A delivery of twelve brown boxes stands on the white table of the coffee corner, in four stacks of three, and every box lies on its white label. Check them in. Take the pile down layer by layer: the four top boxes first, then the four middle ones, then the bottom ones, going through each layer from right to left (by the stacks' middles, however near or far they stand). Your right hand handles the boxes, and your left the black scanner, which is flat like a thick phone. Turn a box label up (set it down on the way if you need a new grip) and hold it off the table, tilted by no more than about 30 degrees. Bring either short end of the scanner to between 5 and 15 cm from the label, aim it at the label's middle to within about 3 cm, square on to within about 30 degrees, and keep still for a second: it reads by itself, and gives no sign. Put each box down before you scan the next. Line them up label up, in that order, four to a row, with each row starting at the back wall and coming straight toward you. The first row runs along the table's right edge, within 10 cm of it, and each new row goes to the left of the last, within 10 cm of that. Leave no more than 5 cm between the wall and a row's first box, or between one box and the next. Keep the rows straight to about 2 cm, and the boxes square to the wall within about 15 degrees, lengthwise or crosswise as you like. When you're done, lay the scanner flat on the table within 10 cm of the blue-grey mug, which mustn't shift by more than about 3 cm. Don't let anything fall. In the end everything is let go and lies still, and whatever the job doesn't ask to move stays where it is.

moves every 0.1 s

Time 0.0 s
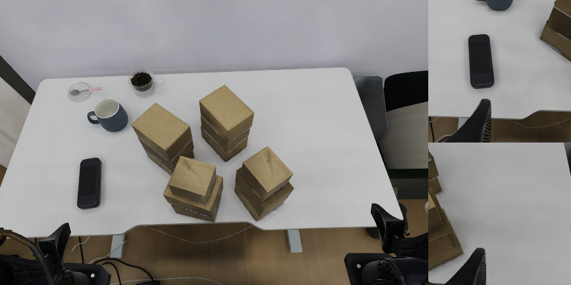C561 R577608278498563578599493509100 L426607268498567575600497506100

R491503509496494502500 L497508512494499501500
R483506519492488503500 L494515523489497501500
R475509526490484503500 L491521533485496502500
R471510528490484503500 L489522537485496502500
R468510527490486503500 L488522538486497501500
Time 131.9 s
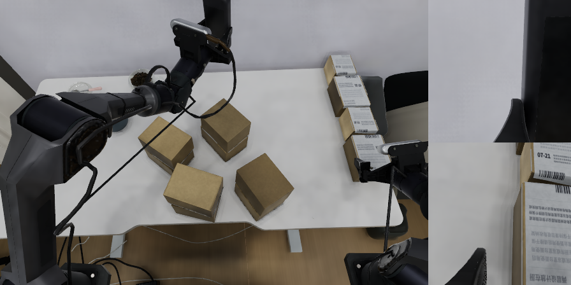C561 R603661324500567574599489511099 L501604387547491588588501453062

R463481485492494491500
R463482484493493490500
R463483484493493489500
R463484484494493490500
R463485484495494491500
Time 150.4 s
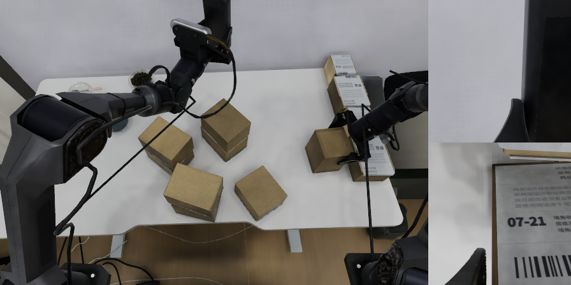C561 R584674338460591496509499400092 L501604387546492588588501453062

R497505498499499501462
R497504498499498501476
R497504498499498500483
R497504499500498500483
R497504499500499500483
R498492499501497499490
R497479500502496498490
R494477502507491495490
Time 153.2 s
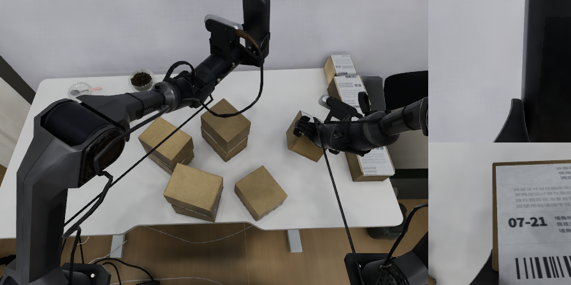C561 R565663344501583556590523464079 L526604381567499574573485434062

R489486512520487487490 L540508486490511498490
R489487511520487487490 L540509485490510499490
R488486511520487487490 L539509484489510500490
R491486510515490491490 L526508490492506500490
R490485510514491492490 L523508491493505500490
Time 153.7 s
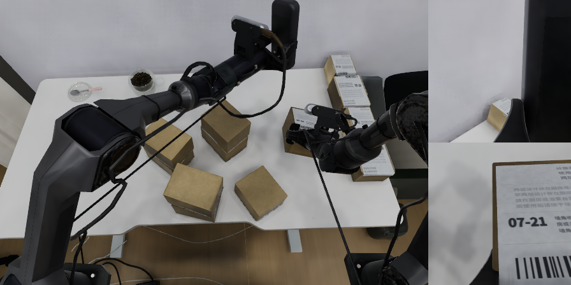C561 R561662345503571571598513483079 L540606375576506565564476427062

R490486509514491492490 L522508492493504501490
R490486509514491492490 L522507492493504501490
R492486508512494495490 L516507494495503500490
R493486508511494496490 L514506495496502500490
R493487507510495496490 L512506496496501500490
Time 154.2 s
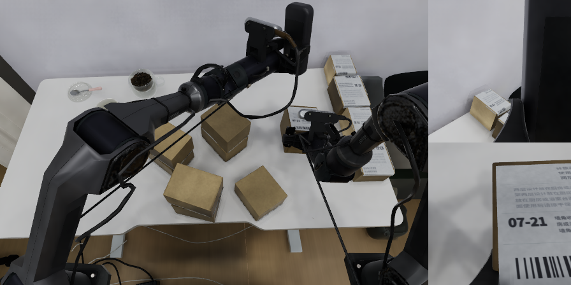C561 R560662346502563578600506492079 L547607372579510561561471426062

R493487506509495496490 L512506497495501501490
R493487506509495497490 L511505497496501501490
R495487506509496498490 L510505497496501501490
R495487506509496498490 L509504497497501500490
R493487506508496498490 L509504498497500500490
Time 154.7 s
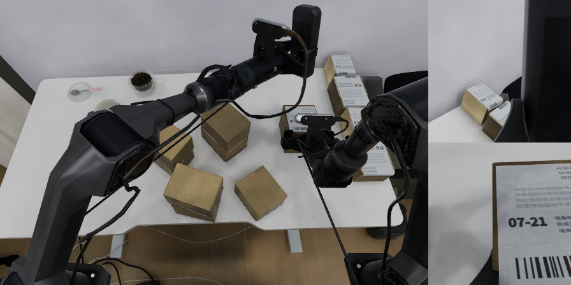C561 R558661347502559581600501497079 L551607370579513559560468427062

R493487506508496498490 L508505498
R494487506507497499490 L506505499
R496487506506498500490 L503504501
R497487506505498501490 L502504502
R497488505505498501490 L501503503
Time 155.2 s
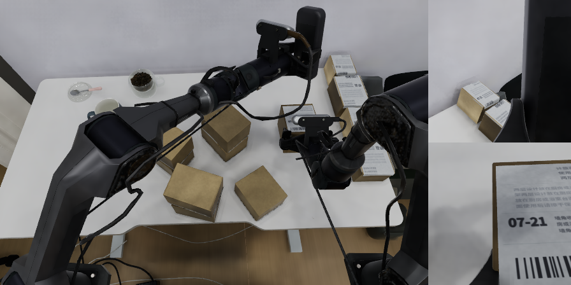C561 R557661347501557582600499500079 L553608369580514559560468427062

R496488505505498501490 L500503503
R496489505505499501490 L500503503
R498491504504500501490 L500503502
R499493503 L500502502
R500496502
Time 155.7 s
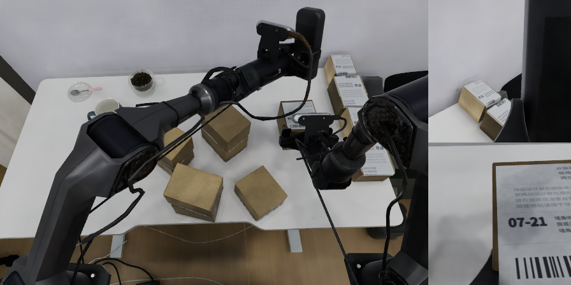C561 R557659348500553585600499501079 L553609370579514559560468427062

hold
hold
hold
hold
hold
